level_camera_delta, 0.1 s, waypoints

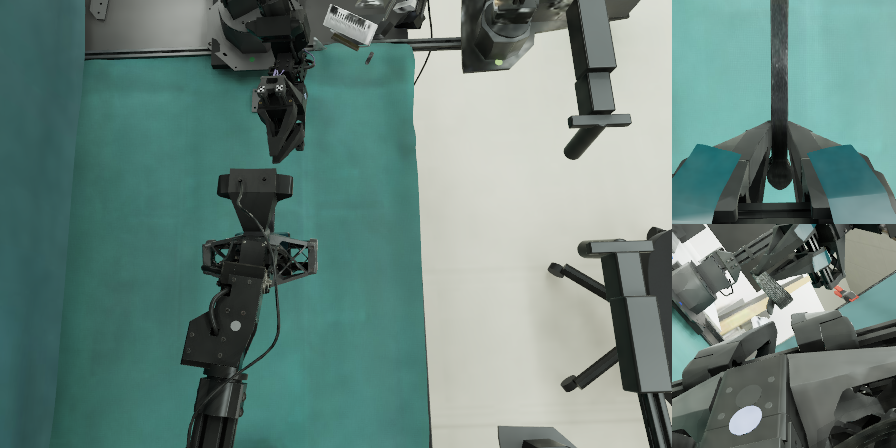R -99 769 291, -6 -29 -96, -16 -94 29, 14. L -104 743 132, 0 94 33, 100 0 0, 7. Camera 984, 0 98 22, 100 1 0

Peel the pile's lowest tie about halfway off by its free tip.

R472503490497498513499 L475498496500496500493
